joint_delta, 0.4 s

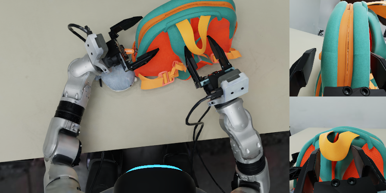R joints -20 -32 -6 -40 43 38 -2, 337 -98 225, 89 44 14, 45 -89 -1, 47. L joints -48 21 -23 37 -49 -13 -53, 384 9 155, 44 -87 23, -90 -43 10, 82. Camera 115 10 914, 17 0 -99, 1 -100 0

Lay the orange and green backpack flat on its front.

R500500500500500500500459 L490484494505509493504501
